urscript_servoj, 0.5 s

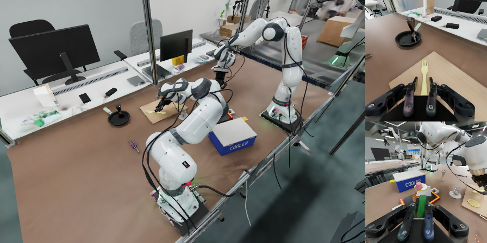R joints 18 24 -7 -122 59 95 -151, 376 -219 149, -55 75 -37, 81 59 0, 20. L joints -87 63 55 -104 -18 146 -80, 604 217 50, 47 45 -76, 69 -73 -1, 36. Camera -352 753 964, 55 -46 -70, -64 -77 0
servoj([0.3227, 0.4214, -0.1305, -2.1313, 1.0320, 1.6543, -2.6378]) # right
rq_move(194) # right
servoj([-1.5159, 1.1000, 0.9666, -1.8125, -0.3189, 2.5540, -1.4035]) # left
rq_move(147) # left

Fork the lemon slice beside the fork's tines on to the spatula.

rq_move(255) # right
servoj([-1.4891, 1.1316, 0.9351, -1.7916, -0.3330, 2.5825, -1.4121]) # left
rq_move(146) # left
